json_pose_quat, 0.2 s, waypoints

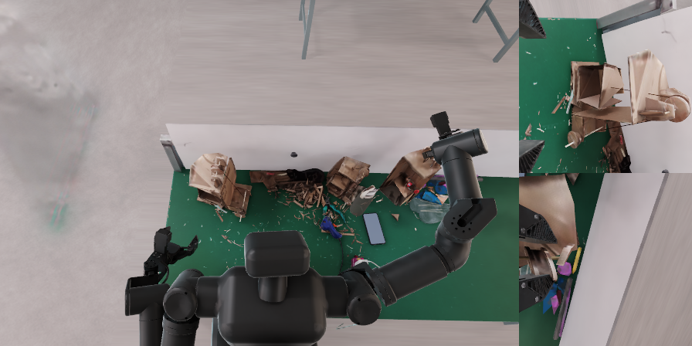R 559 -649 396, 45 -20 -87, 18 -94 30, 36. L 274 325 251, 79 -23 -56, -29 -96 -2, 108. Camera -106 33 1394, 49 0 -87, 1 -100 0
{"right": {"position": [0.559, -0.649, 0.396], "rotation": [0.131, 0.960, 0.123, 0.216], "gripper": 0.036}, "left": {"position": [0.274, 0.325, 0.251], "rotation": [0.062, 0.873, -0.135, 0.465], "gripper": 0.108}}

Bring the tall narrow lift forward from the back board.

{"right": {"position": [0.516, -0.665, 0.426], "rotation": [0.133, 0.962, 0.097, 0.218], "gripper": 0.029}}
